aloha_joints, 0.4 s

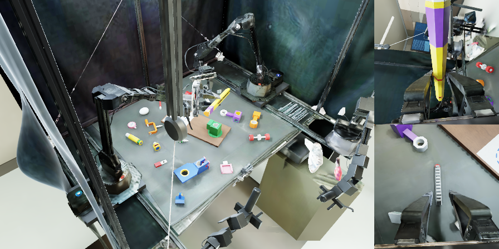R joints -59 20 27 37 76 -146, 170 -222 47, -65 28 -71, 39 92 1, 30. L joints 11 7 27 73 -70 27, -109 -4 287, -80 -60 3, -14 15 -98, 21. Camera -682 661 1017, 54 -46 -71, -66 -75 0
[0.184, 0.128, 0.464, 1.273, -1.214, 0.465, 0.35, -1.037, 0.350, 0.477, 0.640, 1.319, -2.548, 0.49]

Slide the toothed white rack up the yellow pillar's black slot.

[0.184, 0.128, 0.464, 1.273, -1.214, 0.465, 0.00, -0.997, 0.376, 0.512, 0.666, 1.265, -2.562, 0.48]
